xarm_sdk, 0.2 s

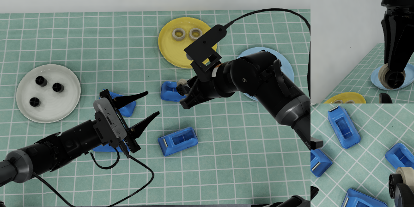R 284 -103 214, 32 40 -86, 66 -75 -10, 11. L 238 -7 216, 52 -85 -7, -82 -47 -33, 43. Camera -1 0 858, 35 -3 -93, -3 -100 3
right.set_servo_cartesian([283.8, -102.9, 214.3, -173.4, -30.3, 37.9])
right.set_gripper_position(92)
left.set_servo_cartesian([237.8, -7.3, 216.4, -101.7, -70.6, -137.7])
left.set_gripper_position(370)

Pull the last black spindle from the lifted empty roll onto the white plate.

right.set_servo_cartesian([289.5, -99.9, 222.8, -173.5, -32.1, 34.5])
right.set_gripper_position(0)
left.set_servo_cartesian([250.6, -19.4, 209.6, -104.9, -70.3, -133.6])
left.set_gripper_position(369)
